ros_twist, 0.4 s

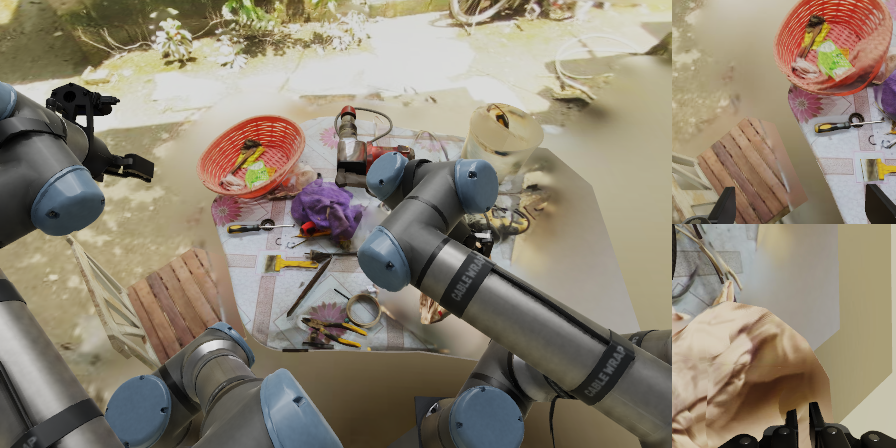R 279 -320 291, -10 -68 -72, -12 -71 69, 11. L 370 366 417, 45 -1 -89, 1 -100 1, 87. Camera -105 -34 973, 57 0 -82, 3 -100 1

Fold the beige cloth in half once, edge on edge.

right_twist: {linear: {x: 0.010, y: 0.051, z: 0.012}, angular: {x: 0.00, y: 0.00, z: 0.00}}
right_gripper: {position: 0.000}
left_twist: {linear: {x: 0.000, y: 0.000, z: 0.000}, angular: {x: 0.00, y: 0.00, z: 0.00}}
left_gripper: {position: 0.087}
